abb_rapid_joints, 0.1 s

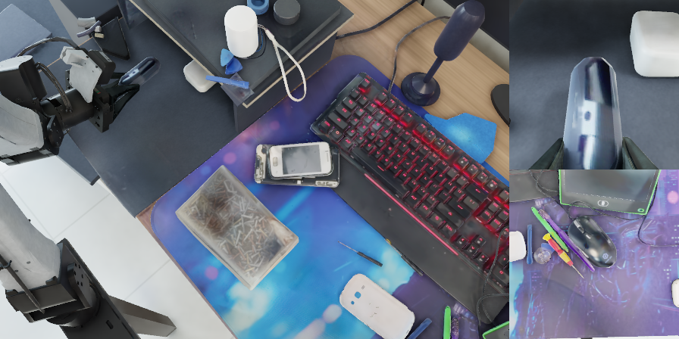R joints -13 78 97 -84 -6 -11, 276 -278 311, 44 0 -90, -2 -100 -1, 98. L joints 64 111 33 39 53 33, 281 491 38, 92 6 -38, 6 -100 0, 30. Camera 159 8 746, 24 27 -93, 75 -66 0
T_ROB_R: MoveAbsJ [-13.5,77.5,97.4,-84.0,-6.0,-10.7], vmax, fine, tool0;
T_ROB_R: g_MoveTo 98.2;
T_ROB_L: MoveAbsJ [63.7,111.5,32.7,39.5,53.3,33.1], vmax, fine, tool0;
T_ROB_L: g_MoveTo 29.6;

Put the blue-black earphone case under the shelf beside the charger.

T_ROB_L: MoveAbsJ [57.3,116.5,37.4,45.3,46.7,25.1], vmax, fine, tool0;
T_ROB_L: g_MoveTo 0.0;
